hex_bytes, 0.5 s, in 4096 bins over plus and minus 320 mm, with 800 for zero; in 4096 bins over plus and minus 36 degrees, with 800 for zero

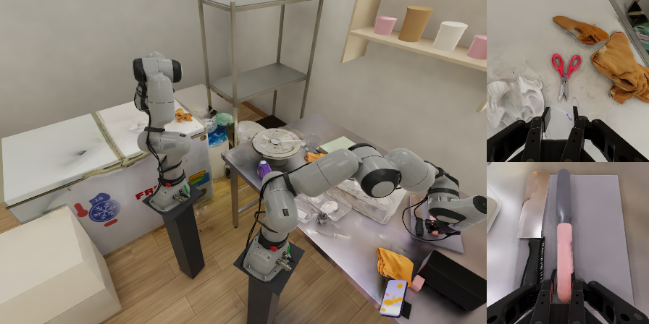R 889 1040 696, 13 94 32, 92 1 -40, 26. L -605 948 1579, -8 94 33, 97 -1 26, 42. Camera 1066, 0 66 75, 100 0 0

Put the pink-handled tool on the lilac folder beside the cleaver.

800800800800800800FF67FF7FE7F98018117F3862
